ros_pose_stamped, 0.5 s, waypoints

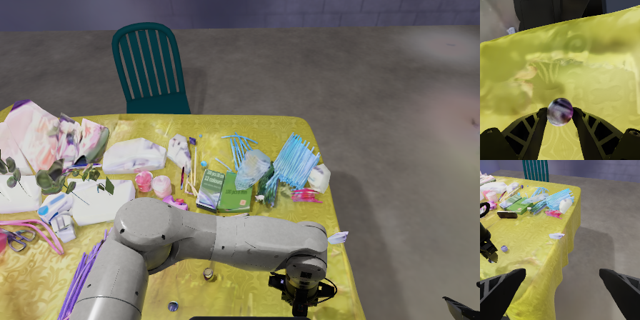R 248 -403 266, 74 33 -59, 38 -92 -4, 82. L 318 -116 60, 0 0 -100, 17 98 0, 26. Camera -37 -5 918, 70 4 -71, 3 -100 -3
right_pose: {position: {x: 0.2478, y: -0.4035, z: 0.2657}, orientation: {x: -0.876, y: -0.165, z: -0.441, w: 0.106}}
right_gripper: {position: 0.0824}
left_pose: {position: {x: 0.3181, y: -0.1156, z: 0.0604}, orientation: {x: 0.087, y: 0.996, z: 0.001, w: 0.000}}
left_gripper: {position: 0.0264}

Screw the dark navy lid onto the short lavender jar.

left_pose: {position: {x: 0.3262, y: -0.0970, z: 0.0925}, orientation: {x: 0.088, y: 0.996, z: 0.000, w: 0.001}}
left_gripper: {position: 0.0000}
